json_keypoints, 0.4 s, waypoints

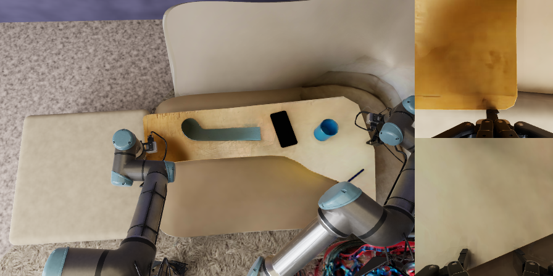R 721 -595 52, -8 1 -100, 99 -15 -8, 62. L 499 412 53, 0 -2 -100, -97 -26 1, 1. Camera 243 96 1340, 29 3 -96, 11 -99 0
{"right": {"points": [730.2, -596.0, 171.6, 680.3, -589.1, 55.3, 761.0, -601.0, 48.7]}, "left": {"points": [499.3, 414.4, 172.6, 488.8, 409.7, 52.7, 508.6, 415.1, 52.5]}}

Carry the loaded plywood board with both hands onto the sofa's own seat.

{"right": {"points": [739.7, -627.7, 168.1, 689.7, -621.0, 51.9, 770.2, -632.2, 45.2]}, "left": {"points": [506.1, 375.5, 171.2, 495.8, 369.8, 51.3, 515.5, 375.1, 51.1]}}
